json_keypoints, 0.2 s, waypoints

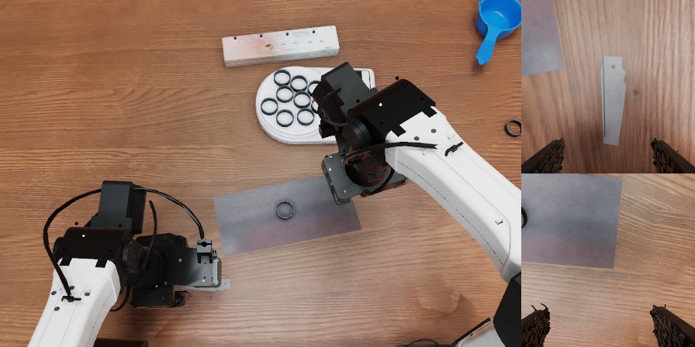R 264 -97 131, -1 -2 -100, 29 -96 2, 54. L 144 174 71, 0 -39 -92, -100 0 -1, 50. Camera 21 46 901, 33 1 -94, -2 -100 -1
{"right": {"points": [265.7, -94.8, 251.3, 253.6, -61.9, 130.7, 275.1, -132.6, 131.9]}, "left": {"points": [143.9, 220.6, 182.1, 109.4, 174.3, 71.2, 179.1, 174.0, 71.6]}}

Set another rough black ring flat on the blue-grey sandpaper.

{"right": {"points": [264.7, -97.1, 257.5, 252.8, -61.8, 137.5, 275.0, -133.1, 137.6]}, "left": {"points": [143.8, 220.5, 182.2, 109.4, 174.1, 71.3, 179.3, 173.8, 71.8]}}
